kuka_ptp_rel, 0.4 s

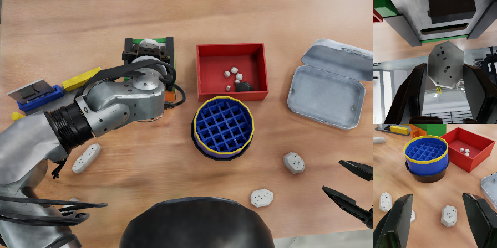R joints 45 -49 -44 -23 53 3 69, 147 -237 157, 59 70 -40, 73 -67 -9, 49. L joints -100 51 -85 -3 58 -17 -62, 400 73 151, 78 3 -62, 7 99 14, 36. Camera 113 16 689, 25 -1 -97, -4 -100 0

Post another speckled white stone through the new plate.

R: GRIP(50.4)
L: PTP_REL {A1 3.19, A2 0.52, A3 0.13, A4 -1.79, A5 2.73, A6 5.52, A7 -0.23}
L: GRIP(0.0)
